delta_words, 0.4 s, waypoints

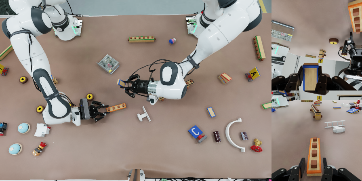R -201 1008 247, 88 42 23, 26 0 -97, 39. L -88 867 361, -86 42 28, -24 14 -96, 31. Camera 1038, -2 94 35, 100 2 0

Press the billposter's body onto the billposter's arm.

R left 123 up 116 away 47 tipaway 12 cw 10 tipleft 19 open 26 L close 31
